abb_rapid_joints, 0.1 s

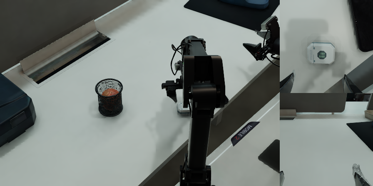R joints 0 2 0 -7 -3 -1, 244 -298 115, 98 4 -19, 4 -100 0, 88. L joints -46 93 68 -53 -2 -3, 229 70 74, 12 -11 -99, -68 -73 0, 71. Camera -317 815 1008, 51 -49 -70, -70 -71 -1
T_ROB_R: MoveAbsJ [0.1,2.3,0.0,-7.0,-2.7,-0.6], vmax, fine, tool0;
T_ROB_R: g_MoveTo 87.8;
T_ROB_L: MoveAbsJ [-46.4,92.7,67.6,-53.3,-2.0,-2.7], vmax, fine, tool0;
T_ROB_L: g_MoveTo 71.5;

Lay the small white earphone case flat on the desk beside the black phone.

T_ROB_L: MoveAbsJ [-46.7,87.2,69.0,-61.0,-2.0,-3.3], vmax, fine, tool0;
T_ROB_L: g_MoveTo 72.4;
